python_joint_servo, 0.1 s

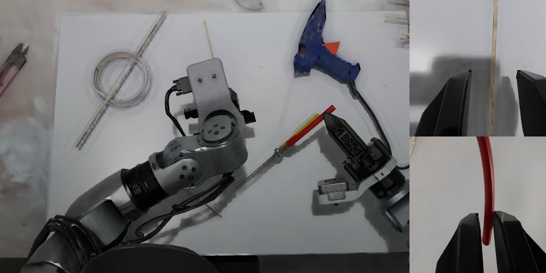R joints -2 -61 4 12 -69 -32 -46, 273 -223 128, 75 66 -1, -19 24 95, 6. L joints -56 -4 -45 17 -84 11 82, 317 -72 45, 59 -4 -81, 25 -94 23, 25. Camera 143 2 846, 13 -6 -99, 2 -100 7
right.servo_j([-0.032, -1.062, 0.064, 0.208, -1.207, -0.560, -0.800])
right.gripper.move(0.006)
left.servo_j([-0.985, -0.063, -0.780, 0.293, -1.461, 0.197, 1.438])
left.gripper.move(0.025)

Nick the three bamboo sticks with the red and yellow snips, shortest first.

right.gripper.move(0.000)
left.servo_j([-0.981, -0.068, -0.791, 0.282, -1.454, 0.197, 1.432])
left.gripper.move(0.026)
